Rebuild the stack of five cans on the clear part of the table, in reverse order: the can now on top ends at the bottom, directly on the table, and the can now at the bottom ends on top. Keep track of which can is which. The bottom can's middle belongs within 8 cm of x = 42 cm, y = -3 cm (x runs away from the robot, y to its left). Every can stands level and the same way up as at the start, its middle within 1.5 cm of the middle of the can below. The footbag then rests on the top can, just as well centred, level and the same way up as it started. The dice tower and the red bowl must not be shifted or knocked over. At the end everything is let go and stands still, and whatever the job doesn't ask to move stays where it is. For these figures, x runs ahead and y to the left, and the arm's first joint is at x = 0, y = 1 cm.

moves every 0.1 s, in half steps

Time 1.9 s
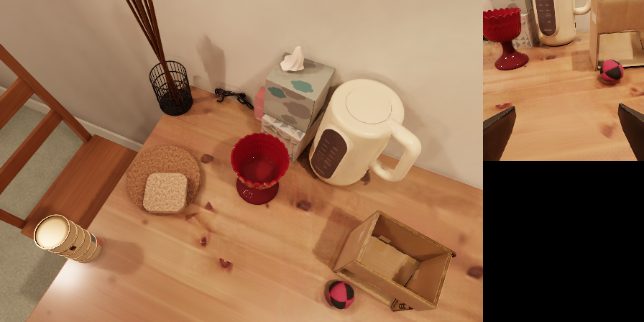C564 R500665227551523583585502447087

R490498507498500496500
R480496513494500492500
R458488525495498493500
R444480533497496499500
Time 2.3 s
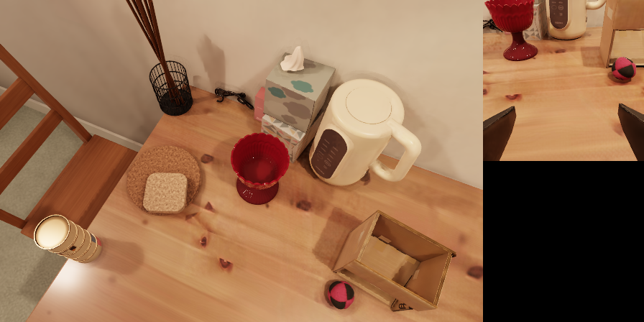C564 R493665231548527584587496451087

R419466550497486503500
R402462562492478508500
R393464566490466511500
R397470564485460511500
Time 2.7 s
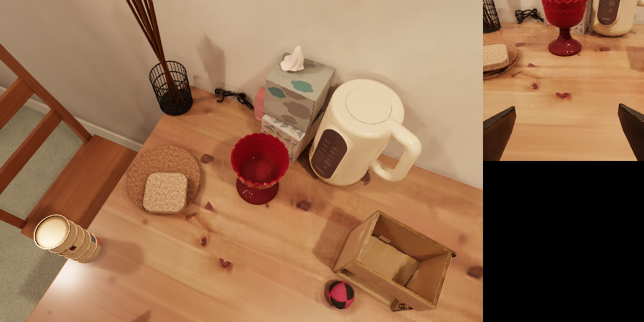C564 R475660243531536588595495469087

R397476560480454509500
R397478555477452508500
R400482552476450504500
R402484551474450500500
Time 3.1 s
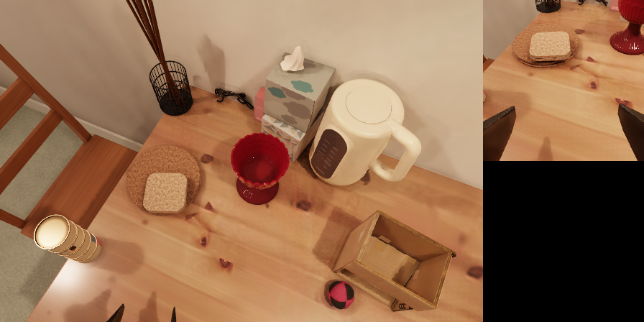C564 R457655254502550587600497499087

R400486550475448498500
R398484551475448498500
R389482555476450495500
R381482558477450492500
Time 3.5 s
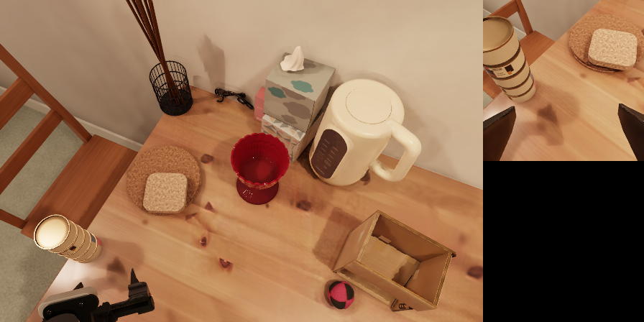C564 R437651266478563574595497531087

R383484557481458491500
R387484555483468492500
R413488542489480496500
R437494530493490499500
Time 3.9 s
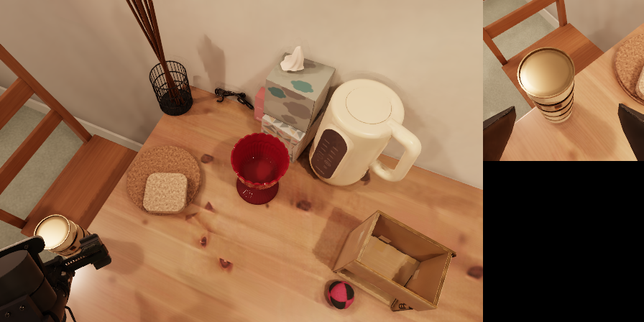C564 R419648277468570564588497548087

R469498513
R486502504
hold
hold
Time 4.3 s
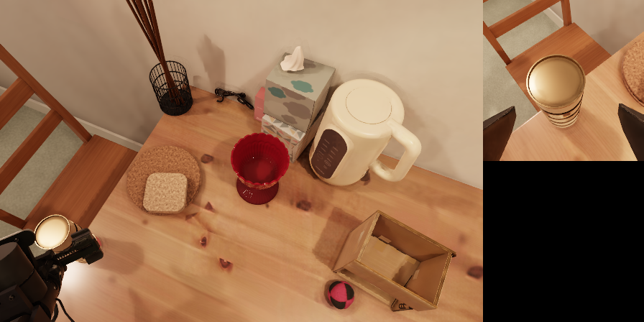C564 R416648278467571562587498549087

hold
hold
hold
hold
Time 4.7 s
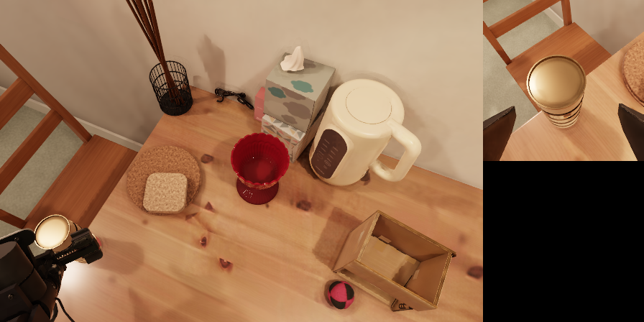C564 R416648278467571562587498549087

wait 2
R484506509499498498500
R470514515
R465534530500496500500
R467546545
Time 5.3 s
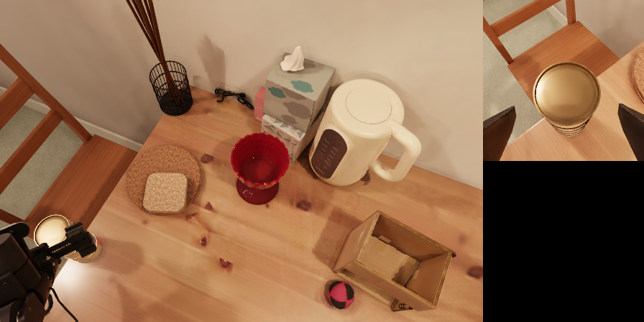C564 R410653282466572561586498550087

R475540543
R481528532
R489512520503500501492
R493508514502500499492
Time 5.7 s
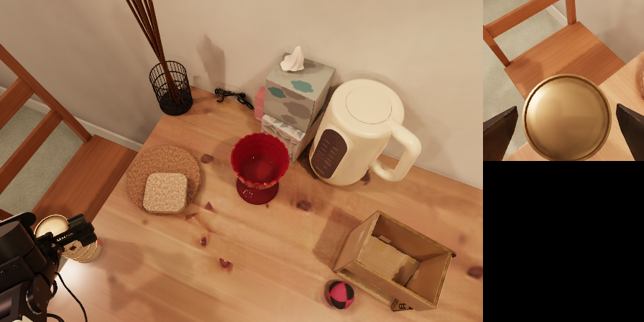C564 R407659287466572561586498550081

R497502508502500499469
R499500503502498499473
R498500501502498499485
R498500501502500499486
R501500502503500501486
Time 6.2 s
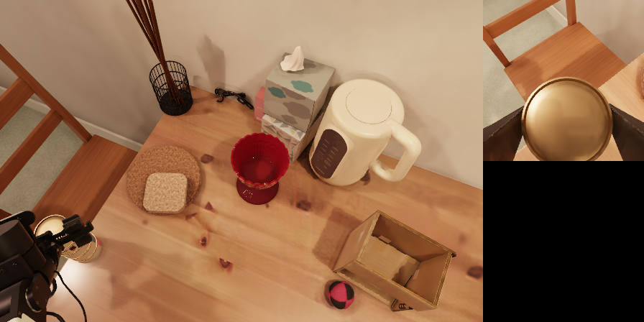C564 R407659288466572561586498550067

R501490502
R501478502
R503472501
R501466502
